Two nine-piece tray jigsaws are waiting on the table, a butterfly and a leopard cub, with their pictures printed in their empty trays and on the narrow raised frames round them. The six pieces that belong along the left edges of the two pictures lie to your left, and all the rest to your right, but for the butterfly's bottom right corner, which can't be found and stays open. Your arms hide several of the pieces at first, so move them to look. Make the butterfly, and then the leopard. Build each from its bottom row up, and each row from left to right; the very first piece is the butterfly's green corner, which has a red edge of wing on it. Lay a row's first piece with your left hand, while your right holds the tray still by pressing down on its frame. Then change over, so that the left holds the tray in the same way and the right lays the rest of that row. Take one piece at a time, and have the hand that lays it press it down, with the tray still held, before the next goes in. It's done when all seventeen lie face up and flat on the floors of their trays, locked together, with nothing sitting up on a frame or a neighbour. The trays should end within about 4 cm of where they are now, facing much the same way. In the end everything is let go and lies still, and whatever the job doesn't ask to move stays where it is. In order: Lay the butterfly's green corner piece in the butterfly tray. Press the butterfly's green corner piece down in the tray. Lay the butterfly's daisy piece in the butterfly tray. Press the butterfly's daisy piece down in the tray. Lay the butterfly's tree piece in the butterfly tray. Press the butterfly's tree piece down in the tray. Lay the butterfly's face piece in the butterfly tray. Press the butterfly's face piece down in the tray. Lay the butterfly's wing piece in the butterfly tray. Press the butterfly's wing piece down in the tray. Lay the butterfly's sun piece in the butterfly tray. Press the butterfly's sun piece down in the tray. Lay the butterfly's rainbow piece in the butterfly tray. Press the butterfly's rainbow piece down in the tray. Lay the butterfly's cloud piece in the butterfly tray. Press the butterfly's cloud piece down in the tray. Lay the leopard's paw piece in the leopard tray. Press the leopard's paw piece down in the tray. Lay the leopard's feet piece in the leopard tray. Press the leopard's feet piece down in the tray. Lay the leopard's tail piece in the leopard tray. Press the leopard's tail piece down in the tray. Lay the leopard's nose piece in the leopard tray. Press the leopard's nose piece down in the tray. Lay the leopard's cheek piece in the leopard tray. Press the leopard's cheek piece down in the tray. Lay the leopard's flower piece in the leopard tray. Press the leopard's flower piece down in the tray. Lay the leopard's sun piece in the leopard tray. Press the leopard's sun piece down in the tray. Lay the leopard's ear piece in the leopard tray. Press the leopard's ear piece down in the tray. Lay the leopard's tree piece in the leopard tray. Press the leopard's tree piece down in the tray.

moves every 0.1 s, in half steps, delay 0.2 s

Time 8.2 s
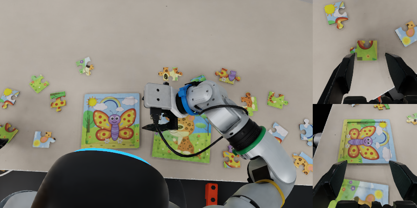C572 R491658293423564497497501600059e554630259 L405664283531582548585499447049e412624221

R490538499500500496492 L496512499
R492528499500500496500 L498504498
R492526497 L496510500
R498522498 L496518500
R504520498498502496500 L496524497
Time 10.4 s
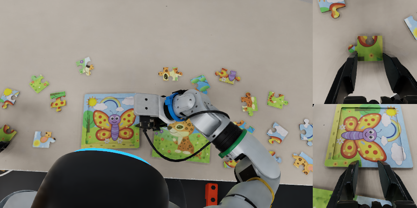C572 R487670293426567497496500600031e550635260 L403670282531583546585499447039e413626222

R509516493493502495500 L503486508
R507516495496504497500 L503490508
R507516495496504497500 L503492506
R507516495495504495500 L503492506
R509516493493502495500 L503492506
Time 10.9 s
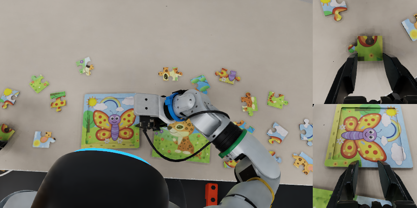C572 R487670293426567497496500600031e550635260 L403668282531583547585499447039e412625222

R509516493493504495500 L502492504
R509516493493504495500 L500496502
R507516495494504497500
R509516493494502497500
R509516495494502497500
R507516493496502497500
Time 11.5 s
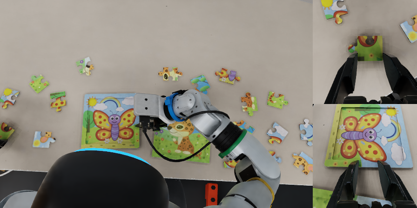C572 R487670293426567497496500600031e550635260 L404667282531582547584499446039e412625222

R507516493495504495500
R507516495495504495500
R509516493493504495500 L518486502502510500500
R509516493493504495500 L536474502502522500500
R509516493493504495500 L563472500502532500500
